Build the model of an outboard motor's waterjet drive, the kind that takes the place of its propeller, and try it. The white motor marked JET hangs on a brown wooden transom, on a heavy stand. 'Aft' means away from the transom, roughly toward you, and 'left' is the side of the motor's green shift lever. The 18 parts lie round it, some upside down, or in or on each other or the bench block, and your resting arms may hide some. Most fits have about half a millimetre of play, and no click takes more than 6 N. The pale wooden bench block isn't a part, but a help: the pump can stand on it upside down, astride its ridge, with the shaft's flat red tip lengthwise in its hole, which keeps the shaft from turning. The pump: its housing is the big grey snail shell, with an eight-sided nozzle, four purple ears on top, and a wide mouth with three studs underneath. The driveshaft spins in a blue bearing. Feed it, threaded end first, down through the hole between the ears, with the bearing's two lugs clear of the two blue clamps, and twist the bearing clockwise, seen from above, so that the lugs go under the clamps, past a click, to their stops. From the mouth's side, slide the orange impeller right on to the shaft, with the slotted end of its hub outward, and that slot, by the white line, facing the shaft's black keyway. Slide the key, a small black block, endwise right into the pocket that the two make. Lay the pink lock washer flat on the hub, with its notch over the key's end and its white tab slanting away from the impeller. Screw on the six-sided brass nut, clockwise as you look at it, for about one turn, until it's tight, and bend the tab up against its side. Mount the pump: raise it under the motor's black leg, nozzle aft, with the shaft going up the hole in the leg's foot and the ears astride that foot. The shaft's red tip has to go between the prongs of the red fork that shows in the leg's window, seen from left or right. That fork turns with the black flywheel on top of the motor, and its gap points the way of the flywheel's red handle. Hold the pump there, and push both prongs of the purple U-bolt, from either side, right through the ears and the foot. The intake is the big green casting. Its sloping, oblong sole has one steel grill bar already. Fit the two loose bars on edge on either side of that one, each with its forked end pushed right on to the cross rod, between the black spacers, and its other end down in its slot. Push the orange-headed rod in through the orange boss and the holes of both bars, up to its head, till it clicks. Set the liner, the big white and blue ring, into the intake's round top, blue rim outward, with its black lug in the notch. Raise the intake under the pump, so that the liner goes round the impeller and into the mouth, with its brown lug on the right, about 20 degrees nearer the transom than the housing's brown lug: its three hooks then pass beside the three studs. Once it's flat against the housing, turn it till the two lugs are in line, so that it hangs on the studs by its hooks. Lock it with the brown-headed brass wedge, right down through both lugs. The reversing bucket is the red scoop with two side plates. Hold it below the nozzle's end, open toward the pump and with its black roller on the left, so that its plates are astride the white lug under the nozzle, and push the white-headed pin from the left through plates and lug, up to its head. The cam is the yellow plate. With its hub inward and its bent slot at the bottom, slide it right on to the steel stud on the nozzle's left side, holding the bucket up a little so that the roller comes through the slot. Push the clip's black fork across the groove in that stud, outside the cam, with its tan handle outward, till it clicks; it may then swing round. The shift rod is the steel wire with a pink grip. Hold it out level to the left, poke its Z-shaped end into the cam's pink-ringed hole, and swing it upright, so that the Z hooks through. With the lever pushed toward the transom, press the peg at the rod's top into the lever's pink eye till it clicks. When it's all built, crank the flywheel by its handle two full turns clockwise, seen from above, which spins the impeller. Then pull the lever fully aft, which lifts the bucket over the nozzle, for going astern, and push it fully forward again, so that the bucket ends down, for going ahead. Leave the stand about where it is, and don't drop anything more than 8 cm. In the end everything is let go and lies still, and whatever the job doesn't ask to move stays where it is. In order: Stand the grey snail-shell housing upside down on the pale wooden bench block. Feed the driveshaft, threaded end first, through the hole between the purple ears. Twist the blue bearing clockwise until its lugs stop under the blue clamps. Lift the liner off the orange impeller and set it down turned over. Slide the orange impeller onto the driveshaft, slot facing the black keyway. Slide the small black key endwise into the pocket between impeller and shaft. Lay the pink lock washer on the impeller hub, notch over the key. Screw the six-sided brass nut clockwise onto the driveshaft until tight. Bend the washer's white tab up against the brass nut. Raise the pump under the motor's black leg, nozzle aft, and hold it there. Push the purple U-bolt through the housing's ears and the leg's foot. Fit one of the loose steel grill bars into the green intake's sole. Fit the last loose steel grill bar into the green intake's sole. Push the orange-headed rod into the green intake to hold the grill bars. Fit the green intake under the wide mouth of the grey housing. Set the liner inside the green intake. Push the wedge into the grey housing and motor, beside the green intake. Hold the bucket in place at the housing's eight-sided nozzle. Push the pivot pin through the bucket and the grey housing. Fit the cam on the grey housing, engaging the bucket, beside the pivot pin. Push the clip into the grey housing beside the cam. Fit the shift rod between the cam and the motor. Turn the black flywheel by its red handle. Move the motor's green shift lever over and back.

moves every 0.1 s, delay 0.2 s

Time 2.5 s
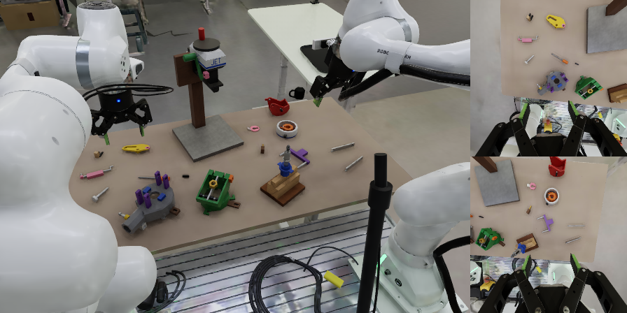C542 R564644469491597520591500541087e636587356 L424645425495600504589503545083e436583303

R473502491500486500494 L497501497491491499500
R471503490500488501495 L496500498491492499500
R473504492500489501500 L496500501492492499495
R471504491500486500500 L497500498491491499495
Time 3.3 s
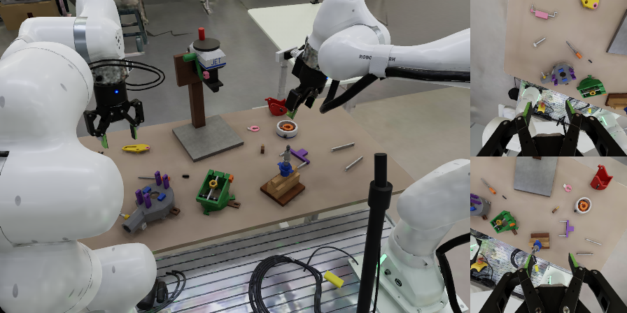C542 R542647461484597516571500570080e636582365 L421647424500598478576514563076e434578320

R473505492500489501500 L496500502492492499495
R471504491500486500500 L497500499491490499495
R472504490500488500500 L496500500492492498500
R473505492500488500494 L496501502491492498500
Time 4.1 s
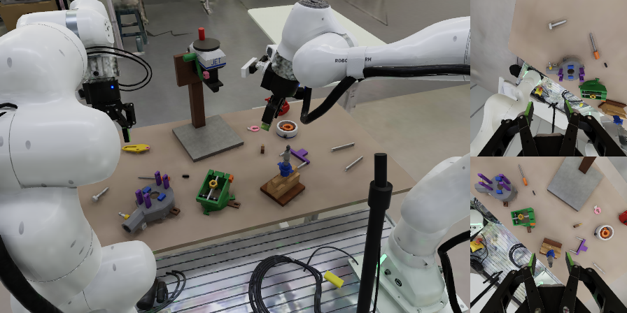C542 R519651453478597509540501592069e630578377 L418649423513588455559530575071e429576339

R473505490500488500500 L497499502492492499500
R472506492500489500494 L497501504491492499500
R471507491501486500494 L497500503490491499500
R472507490500488500500 L496500503492492498500
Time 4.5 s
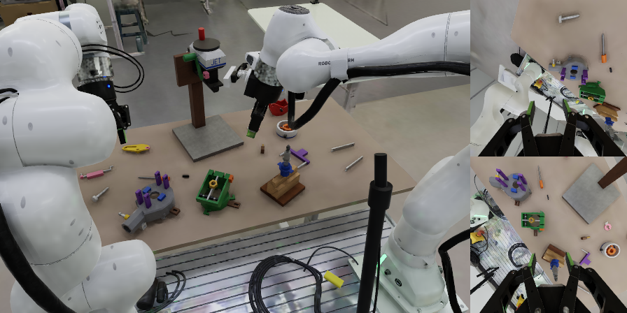C542 R508654449477597504522501597069e624577384 L417649424520582447550538578065e425577347

R472508491500488500500 L495501505492491498495
R471506492500486501500 L497500503491490499495
R472507490500488501500 L496500503491492499500
R472508491500489501495 L496501505491492499500
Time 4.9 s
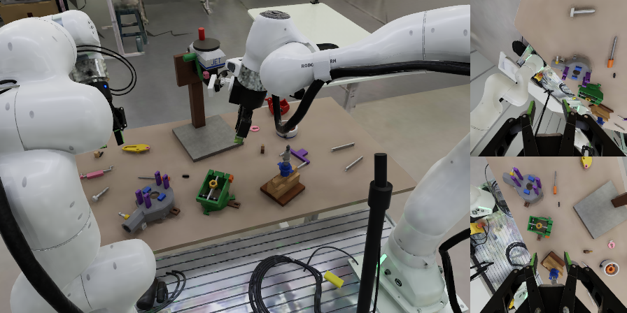C542 R497657445476597500503501600063e617577390 L415650425530574440541547578062e421579355

R471508490501486500495 L497499505490490499500
R472507490500488500500 L496499505492491499500
R472509492500488500500 L495501505492492499495
R472508492501486500500 L497500505491491499495
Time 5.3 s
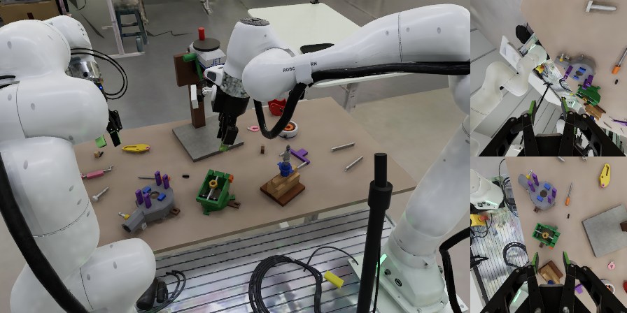C542 R485661440476597495484501599058e609578396 L413650426540565435532557576060e416582363

R473508489500488500500 L496500505491492498500
R472509491500489500500 L495502507491492498500
R472509492501487500500 L497500507491491500500
R473509490501488500500 L497499506492491499500
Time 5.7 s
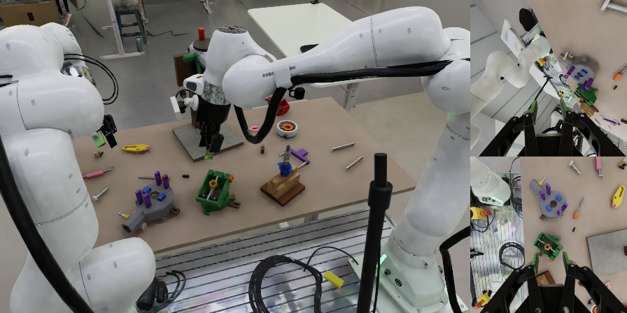C542 R474665436477597491467501594058e600581403 L411651428549556433524565572055e412585370

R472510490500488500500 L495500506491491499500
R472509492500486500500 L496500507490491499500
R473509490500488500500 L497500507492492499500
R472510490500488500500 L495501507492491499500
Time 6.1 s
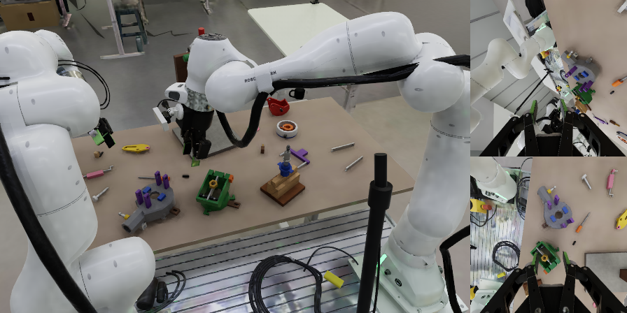C542 R463669432478597487449501586058e590585409 L410652430558546433516574565055e407589375

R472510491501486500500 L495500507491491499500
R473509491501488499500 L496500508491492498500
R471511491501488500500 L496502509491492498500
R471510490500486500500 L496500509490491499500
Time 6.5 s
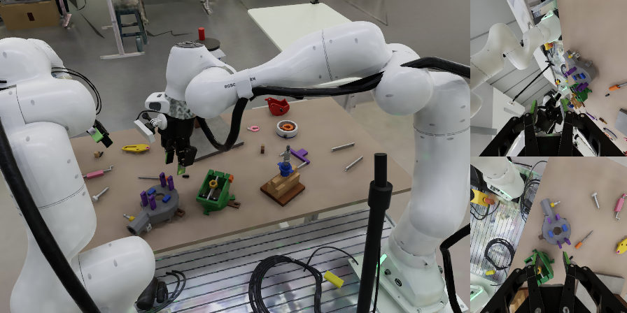C542 R452674428481597483434501575058e580592414 L408652433568537436510581557055e403593379

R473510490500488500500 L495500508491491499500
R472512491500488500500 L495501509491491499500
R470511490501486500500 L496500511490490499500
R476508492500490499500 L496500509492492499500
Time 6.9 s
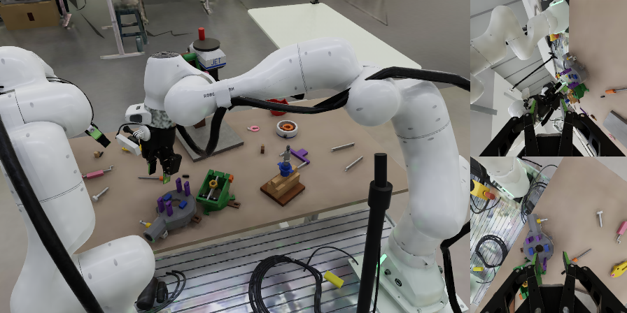C542 R440679424485597479421501562058e568603417 L406653436576527441505588547055e399597383

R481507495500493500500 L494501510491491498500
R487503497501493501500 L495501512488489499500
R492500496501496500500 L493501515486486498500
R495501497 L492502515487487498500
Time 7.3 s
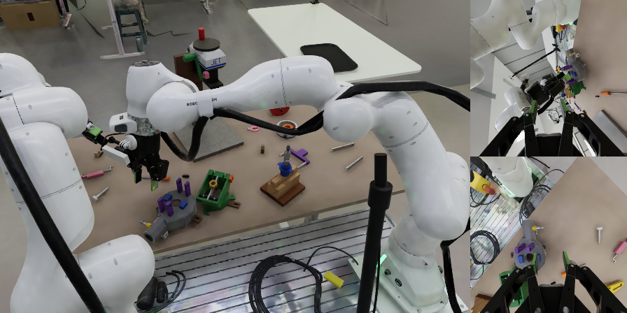C542 R432683421487597477413500549058e559615417 L404654440584518449501594535055e395600385

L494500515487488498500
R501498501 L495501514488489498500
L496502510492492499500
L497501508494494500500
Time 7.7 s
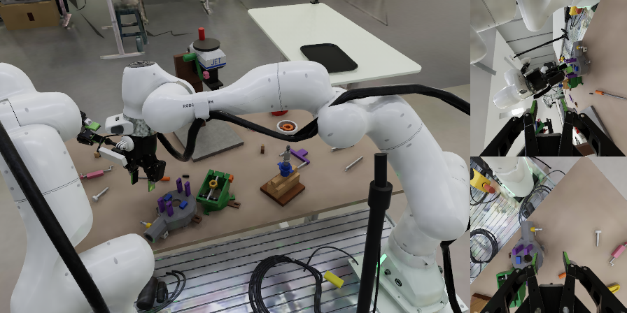C542 R430684421488597477412500548058e556618417 L401654446593507463499599516055e391604386

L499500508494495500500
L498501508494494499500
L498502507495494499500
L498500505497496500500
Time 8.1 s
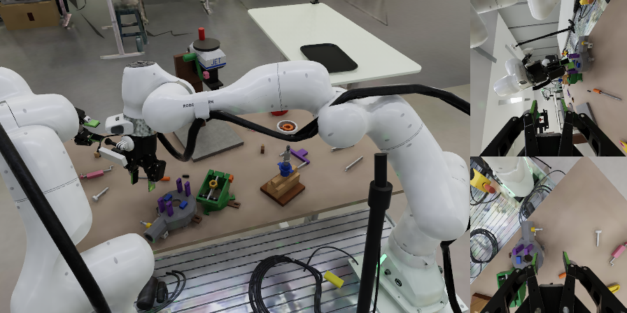C542 R430684421488597477412500548058e556618417 L399655449596503471499600507055e389605386

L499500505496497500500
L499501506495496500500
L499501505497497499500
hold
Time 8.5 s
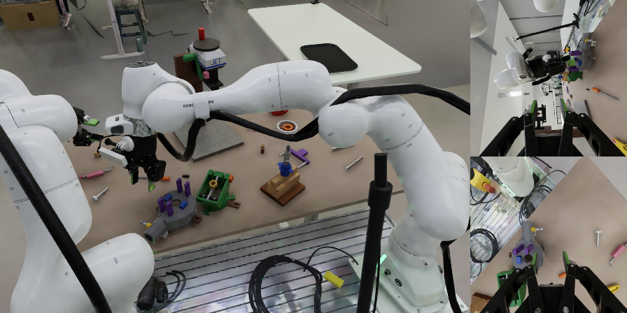C542 R430684421488597477412500548058e556618417 L398655451597501477500600501055e389605386

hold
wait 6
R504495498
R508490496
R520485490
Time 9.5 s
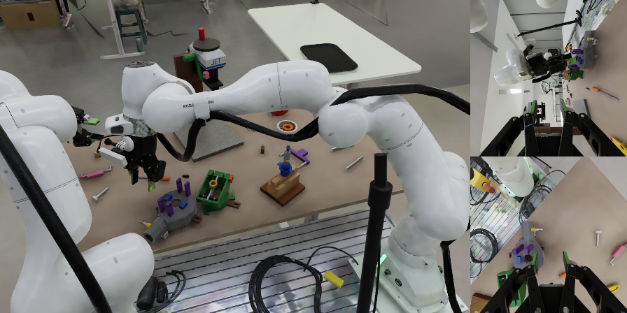C542 R430683420488597478412500548058e557616417 L398655452598500479500600500055e389605386

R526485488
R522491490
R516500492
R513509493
